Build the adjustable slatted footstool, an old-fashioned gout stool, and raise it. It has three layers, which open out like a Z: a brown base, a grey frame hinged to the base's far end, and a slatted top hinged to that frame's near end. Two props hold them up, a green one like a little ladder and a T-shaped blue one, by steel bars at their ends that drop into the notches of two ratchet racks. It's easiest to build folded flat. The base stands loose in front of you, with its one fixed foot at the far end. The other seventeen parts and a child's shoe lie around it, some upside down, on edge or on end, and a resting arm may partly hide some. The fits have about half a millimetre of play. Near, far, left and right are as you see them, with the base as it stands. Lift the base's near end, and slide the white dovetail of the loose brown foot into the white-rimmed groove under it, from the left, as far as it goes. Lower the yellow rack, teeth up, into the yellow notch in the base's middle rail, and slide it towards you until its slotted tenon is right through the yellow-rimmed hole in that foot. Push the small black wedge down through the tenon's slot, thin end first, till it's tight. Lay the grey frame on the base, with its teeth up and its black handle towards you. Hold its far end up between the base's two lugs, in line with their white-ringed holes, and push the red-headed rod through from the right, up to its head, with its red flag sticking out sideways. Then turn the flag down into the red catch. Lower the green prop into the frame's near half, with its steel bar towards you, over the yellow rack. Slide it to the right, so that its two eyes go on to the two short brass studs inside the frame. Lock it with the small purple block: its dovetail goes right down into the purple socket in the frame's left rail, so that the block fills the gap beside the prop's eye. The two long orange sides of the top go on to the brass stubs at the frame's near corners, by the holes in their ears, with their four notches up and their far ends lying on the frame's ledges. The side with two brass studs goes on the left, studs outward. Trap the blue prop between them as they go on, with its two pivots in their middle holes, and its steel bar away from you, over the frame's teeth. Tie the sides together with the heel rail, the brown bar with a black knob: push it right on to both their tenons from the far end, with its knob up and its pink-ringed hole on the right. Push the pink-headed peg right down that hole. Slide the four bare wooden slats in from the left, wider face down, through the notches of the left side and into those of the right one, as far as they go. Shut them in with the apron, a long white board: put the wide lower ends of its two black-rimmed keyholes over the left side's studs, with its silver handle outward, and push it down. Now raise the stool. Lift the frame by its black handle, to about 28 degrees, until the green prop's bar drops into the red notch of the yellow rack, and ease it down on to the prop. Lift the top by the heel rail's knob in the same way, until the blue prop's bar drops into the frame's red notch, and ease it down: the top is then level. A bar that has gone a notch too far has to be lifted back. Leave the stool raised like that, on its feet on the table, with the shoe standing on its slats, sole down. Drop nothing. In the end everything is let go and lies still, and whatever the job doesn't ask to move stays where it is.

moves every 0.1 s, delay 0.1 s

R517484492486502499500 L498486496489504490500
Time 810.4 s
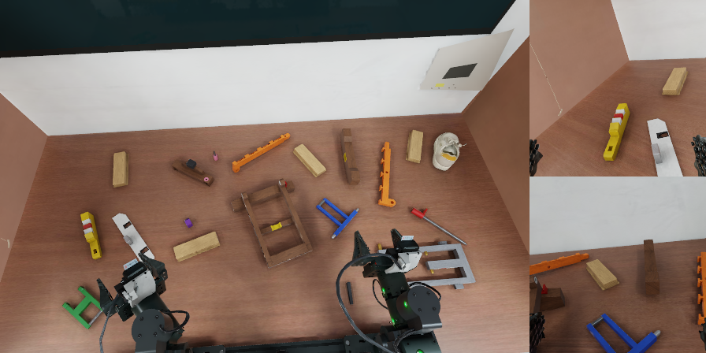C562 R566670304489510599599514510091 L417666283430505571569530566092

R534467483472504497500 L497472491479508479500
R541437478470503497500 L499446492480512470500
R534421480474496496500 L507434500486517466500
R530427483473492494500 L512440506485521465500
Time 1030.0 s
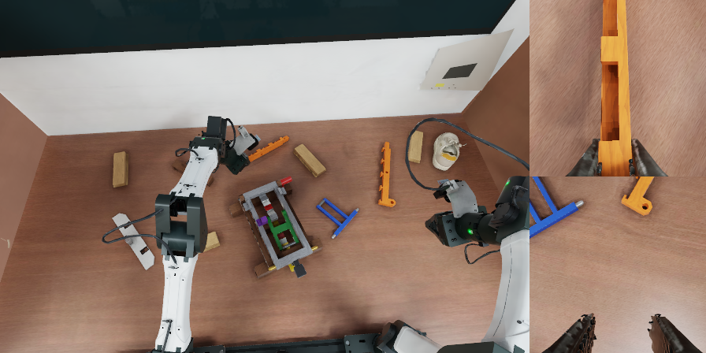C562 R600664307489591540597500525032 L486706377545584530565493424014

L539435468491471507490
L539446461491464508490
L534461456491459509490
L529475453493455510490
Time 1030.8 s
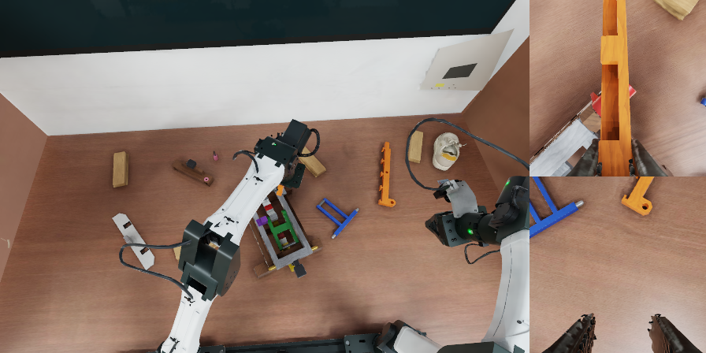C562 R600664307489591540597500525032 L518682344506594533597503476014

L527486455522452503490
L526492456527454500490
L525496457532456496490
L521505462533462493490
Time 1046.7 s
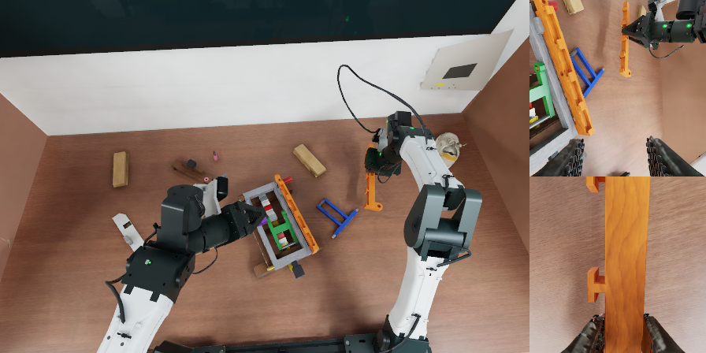C562 R582702364492598520597512479019 L496646306571552548559419499039

R467456495507500506490 L501505499
R467456494507500507490 L501502499
R466456491506500507490
R460455488506500508490
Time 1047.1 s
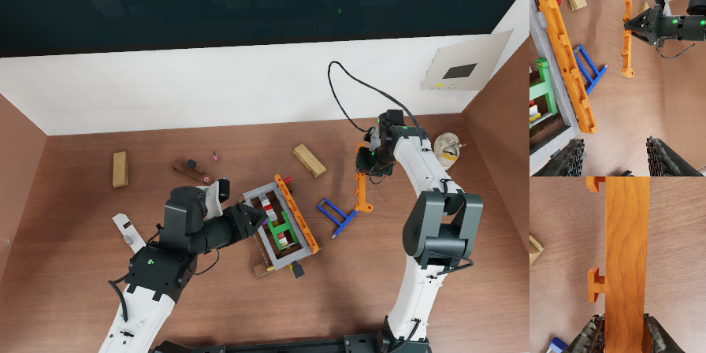C562 R572696361486597521597518481019 L496647306571553547559420500039

R466458492506500507490
R466458491506501507490
R466458489506501508490
R461457486505501508490
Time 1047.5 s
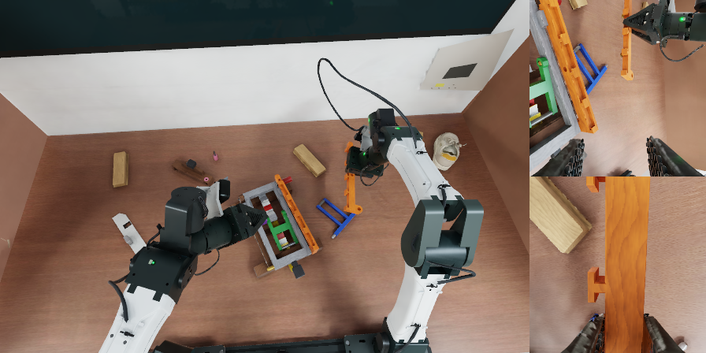C562 R562690357480595522596524483019 L496648306571553547559420500039

R467459490506500507490
R467459490506500508490
R466459488505501508490
R461457486505500509490
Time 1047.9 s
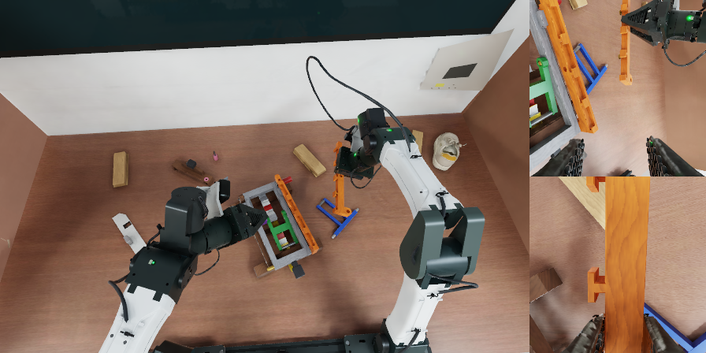C562 R552684354474594523594530485019 L496648306571553547559420500039

R467460488505500508490
R467460487505501508490
R467460486504501509490
R461458483504500509490
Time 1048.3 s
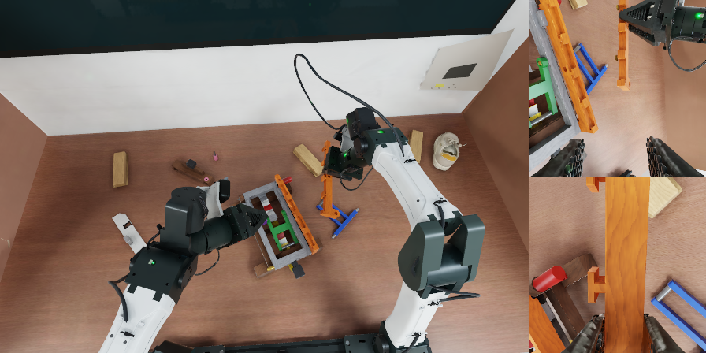C562 R541679351468592524592536486019 L496648306571553547559420500039

R468461486504500508490
R468460486504501509490
R467459485504501509490
R462456483505500510490
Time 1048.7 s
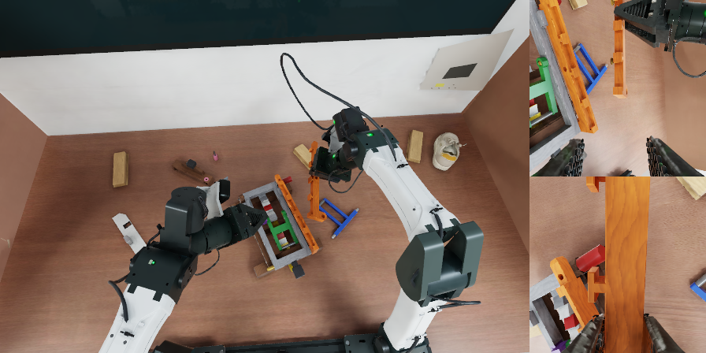C562 R531674347462590523590541487019 L496648306571553547559420500039

R468458485505500509490
R469457486505501509490
R467457487505501510490
R463455486506500510490
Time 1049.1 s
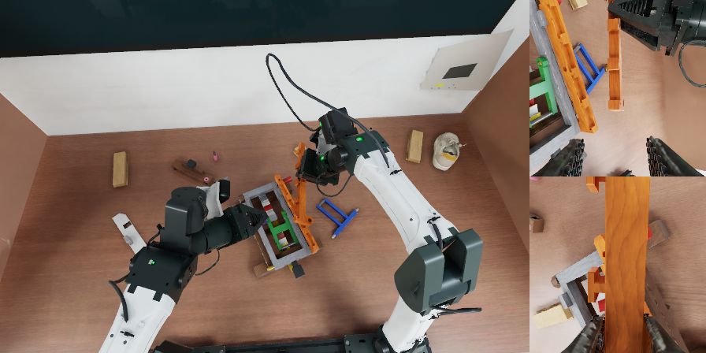C562 R520669342457588522588546488019 L496648306571553547559420500039

R468455489507500510490
R472454491507501510490
R477454493507502509490
R478454493507501509490
